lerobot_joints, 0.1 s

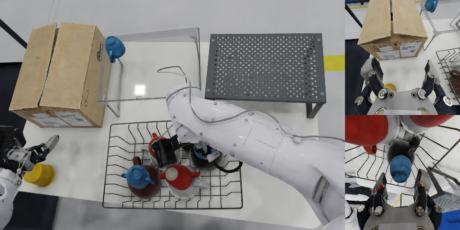R joints -8 -55 6 -94 -43 -50 73, 373 -140 117, 0 -3 -100, 93 36 -1, 70. L joints 101 -72 -102 -120 72 -8 -20, 381 318 183, 90 -9 -42, -10 -99 0, 106. Camera 155 -209 887, 36 19 -91, 6 -98 -18
{"right_j1.pos": -8.1, "right_j2.pos": -54.9, "right_j3.pos": 6.3, "right_j4.pos": -94.1, "right_j5.pos": -42.5, "right_j6.pos": -49.8, "right_j7.pos": 73.1, "right_grip.pos": 66, "left_j1.pos": 101.0, "left_j2.pos": -72.4, "left_j3.pos": -102.2, "left_j4.pos": -119.8, "left_j5.pos": 71.8, "left_j6.pos": -7.5, "left_j7.pos": -19.6, "left_grip.pos": 99}

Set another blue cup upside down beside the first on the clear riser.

{"right_j1.pos": -4.0, "right_j2.pos": -55.2, "right_j3.pos": -0.2, "right_j4.pos": -93.3, "right_j5.pos": -43.0, "right_j6.pos": -47.5, "right_j7.pos": 68.0, "right_grip.pos": 62, "left_j1.pos": 101.0, "left_j2.pos": -72.4, "left_j3.pos": -102.2, "left_j4.pos": -119.8, "left_j5.pos": 71.8, "left_j6.pos": -7.5, "left_j7.pos": -19.6, "left_grip.pos": 100}
